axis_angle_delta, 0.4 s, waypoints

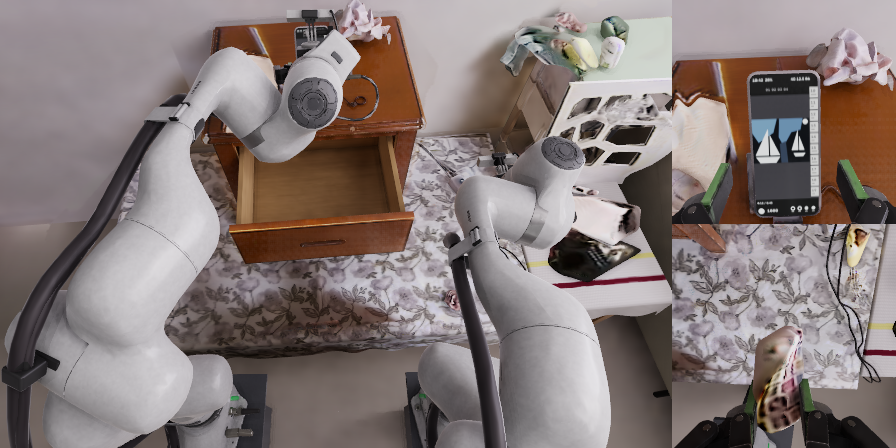R 358 -380 343, 17 2 -99, 13 -99 0, 36. L 598 18 601, 85 5 -53, 6 -100 0, 91. Camera -104 -31 1187, 48 1 -87, -1 -100 -1

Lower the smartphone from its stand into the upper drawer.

right position: 0.0 0.0 0.0; rotation: 0.40 0.72 0.56 0.1; gripper: 0.0
left position: 4.2 0.0 -2.0; rotation: 0.33 0.03 -0.94 0.1
